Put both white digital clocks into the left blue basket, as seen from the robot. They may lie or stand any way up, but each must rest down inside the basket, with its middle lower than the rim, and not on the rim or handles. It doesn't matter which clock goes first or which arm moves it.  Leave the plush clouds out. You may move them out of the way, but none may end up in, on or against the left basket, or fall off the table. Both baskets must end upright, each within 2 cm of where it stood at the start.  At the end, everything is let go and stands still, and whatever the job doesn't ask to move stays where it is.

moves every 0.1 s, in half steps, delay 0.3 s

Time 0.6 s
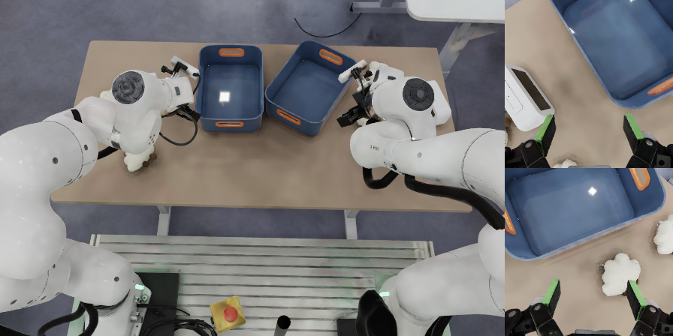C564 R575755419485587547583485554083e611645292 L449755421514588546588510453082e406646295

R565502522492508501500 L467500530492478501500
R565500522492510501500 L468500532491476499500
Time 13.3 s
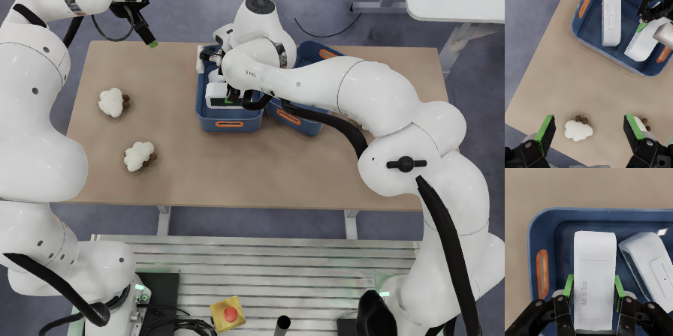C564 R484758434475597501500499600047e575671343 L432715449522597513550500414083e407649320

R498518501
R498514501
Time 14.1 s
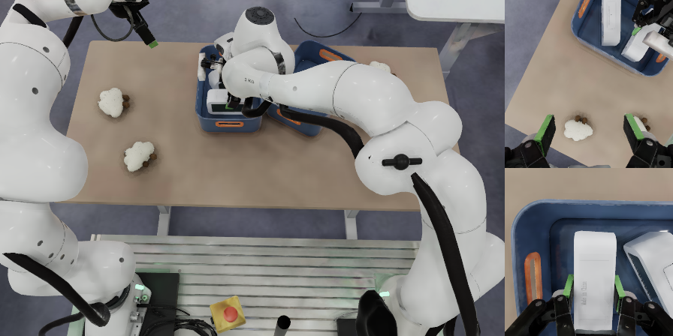C564 R484766434475597501500499600047e574673344 L432715449522597513550500414083e407649320

hold
hold
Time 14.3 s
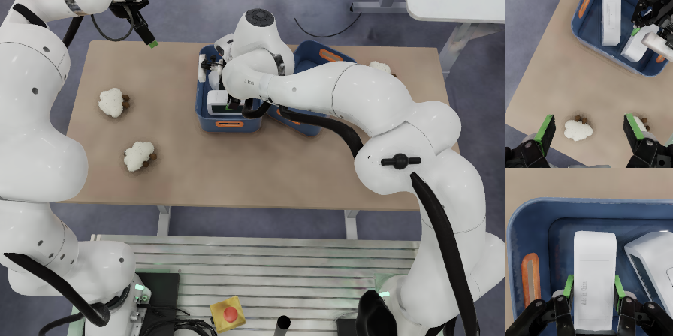C564 R484767434475597501500499600047e574673344 L432715449522597513550500414083e407649321

hold
hold
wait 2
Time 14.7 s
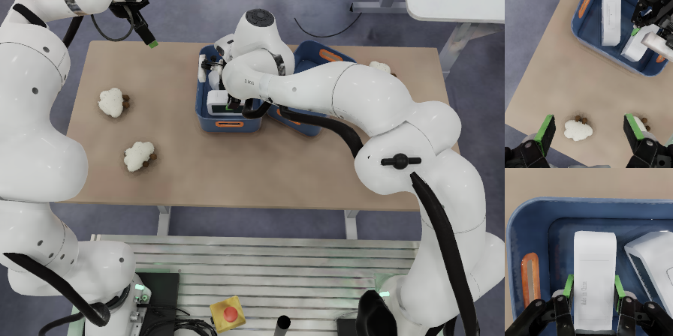C564 R484767434475597501500499600047e574673344 L432715449522597513550500414083e407649321

hold
R498504501500500500519
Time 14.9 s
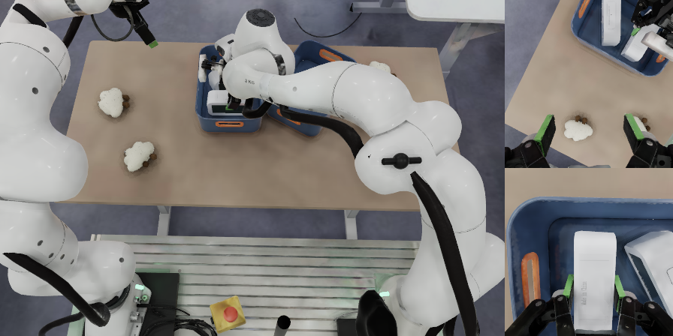C564 R484767434474597500500500600047e574673344 L432715449522597513550500414083e407649321

R498508501500500500519
R500506500500500500519
R500502500500500500513
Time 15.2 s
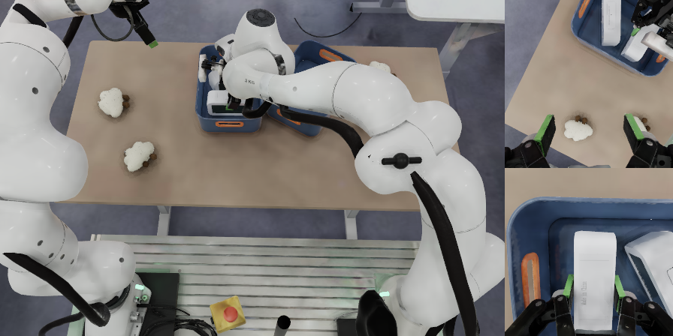C564 R484767434474597500500500600047e574673344 L432715449522597513550500414083e407649321

R500484500
R500468500
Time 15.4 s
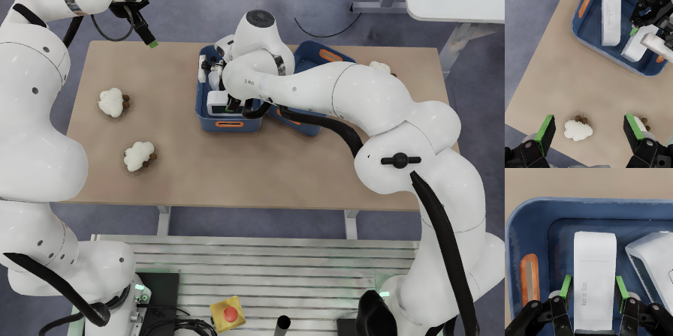C564 R483768434474597500500500600058e574673344 L432715449522597513550500414083e407649321

R505434496497500499516
R508416493497500499516
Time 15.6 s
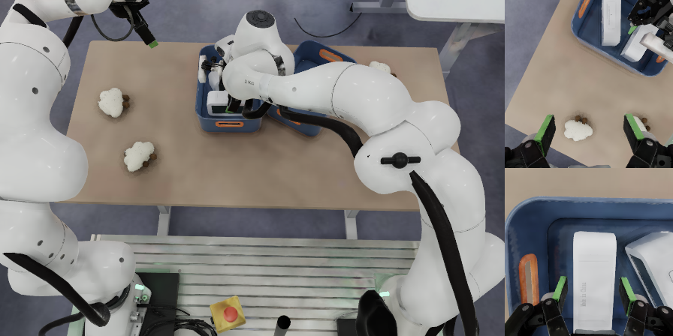C564 R483767434474597501500499600067e574673344 L432715449522597513550500414083e407649321

R524414473499500498513
R540428456
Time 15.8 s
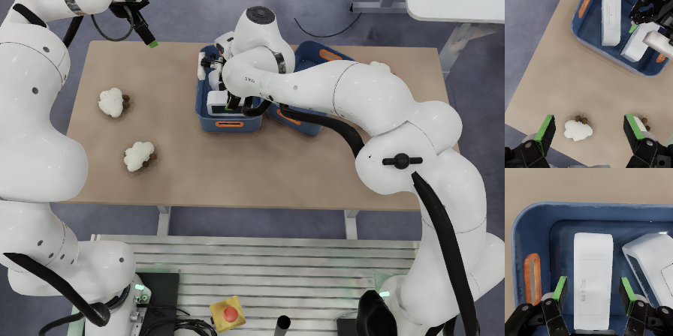C564 R483763435474596501500499600068e575672344 L432715449522597513550500414083e407649321

R550444443
R551448445
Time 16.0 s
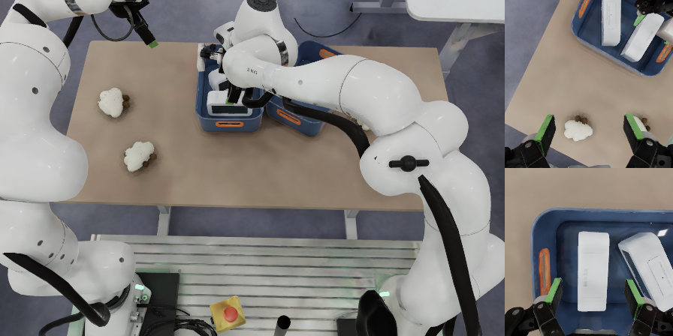C564 R484753434474597500499500600081e577669341 L432715449522597513550500414083e407649321

R536468460
R522482474
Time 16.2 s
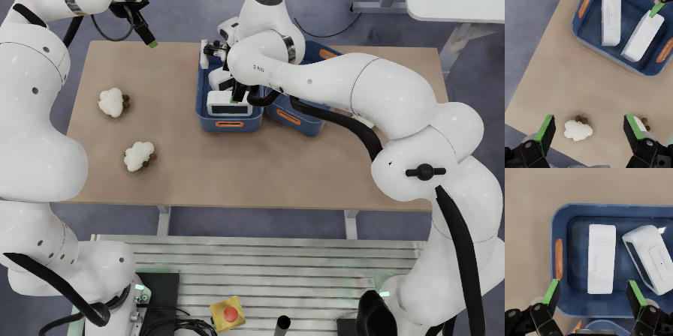C564 R489746429475597500500500600083e580663336 L432715449522597513550500414083e407649321

R507496491
R505500496
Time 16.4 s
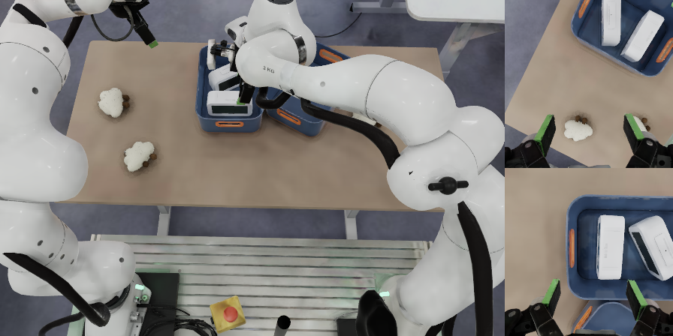C564 R493741424474597500500500600083e584658331 L432715449522597513550500414083e407649321

hold
hold
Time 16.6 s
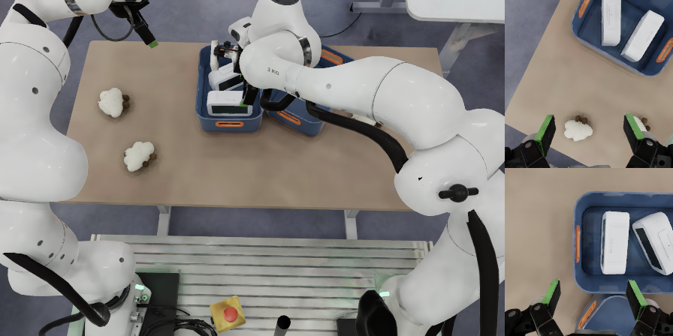C564 R495740422475597500500500600083e586657329 L432715449522597513550500414083e407649321

hold
hold
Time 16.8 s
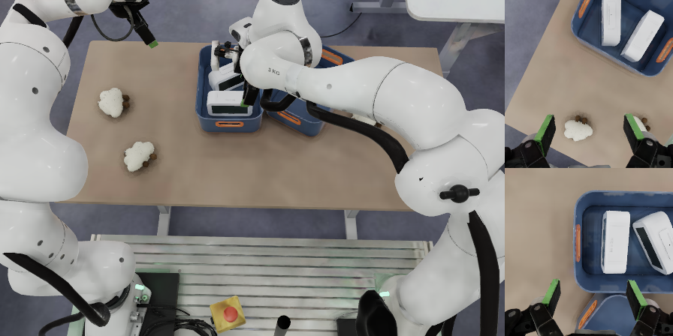C564 R495740421475597500500500600083e586657328 L432715449522597513550500414083e407649321

hold
hold
